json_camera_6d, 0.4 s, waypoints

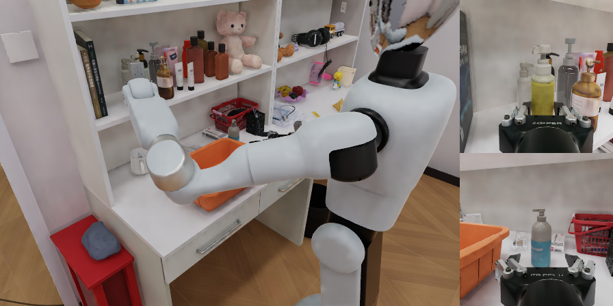R 113 -71 1543, -90 -6 44, 41 -48 77, 84. L -336 -264 1194, -27 -33 90, 96 -14 24, 41. Camera 835, 0 -85 -53
{"right": {"position": [0.113, -0.071, 1.543], "rotation": [-0.164, -0.875, -0.455, 0.414, -0.479, 0.774], "gripper": 0.084}, "left": {"position": [-0.336, -0.264, 1.194], "rotation": [-0.044, -0.932, -0.359, 0.961, -0.137, 0.239], "gripper": 0.041}}

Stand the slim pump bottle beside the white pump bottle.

{"right": {"position": [0.113, -0.071, 1.543], "rotation": [-0.165, -0.875, -0.455, 0.414, -0.480, 0.773], "gripper": 0.084}, "left": {"position": [-0.350, -0.278, 1.228], "rotation": [-0.046, -0.931, -0.361, 0.959, -0.142, 0.245], "gripper": 0.018}}
